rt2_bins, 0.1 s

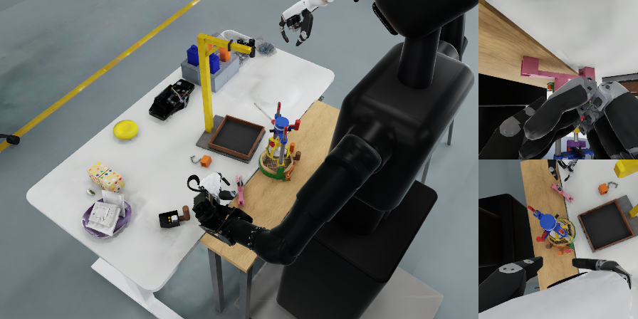R 378 -101 433, -12 48 -87, 98 -9 -19, 33, tips -15 117 192, -16 176 201, -26 128 150, -48 134 143, -69 139 137. L 347 218 59, -32 -80 -52, 93 -37 -1, 29, tips 58 131 192, 60 182 201, 60 135 146, 80 139 136, 101 145 128. Camera -145 775 1143, 40 -48 -78, -77 -64 0

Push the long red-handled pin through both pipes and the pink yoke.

0 128 128 128 128 128 128 159 128 128 128 128 128 128 128 128 128 128 128 128 128 128 128 128 125 127 126 128 127 165 128 128 128 128 128 128 128 128 128 128 128 128 128 128 128
